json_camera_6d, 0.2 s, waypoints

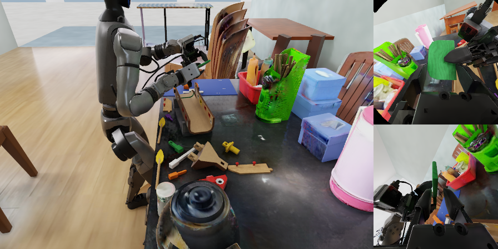R 55 -225 923, 78 -47 42, 45 88 14, 23. L 55 -244 940, 47 65 -59, -86 49 -15, 56. Camera 519, 0 -84 -54
{"right": {"position": [0.055, -0.225, 0.923], "rotation": [0.433, -0.078, -0.898, 0.454, 0.879, 0.142], "gripper": 0.023}, "left": {"position": [0.055, -0.244, 0.940], "rotation": [-0.188, -0.584, -0.790, -0.860, 0.486, -0.154], "gripper": 0.056}}

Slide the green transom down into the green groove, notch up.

{"right": {"position": [0.054, -0.239, 0.919], "rotation": [0.422, -0.068, -0.904, 0.483, 0.860, 0.161], "gripper": 0.022}, "left": {"position": [0.055, -0.244, 0.940], "rotation": [-0.188, -0.586, -0.789, -0.861, 0.485, -0.155], "gripper": 0.015}}
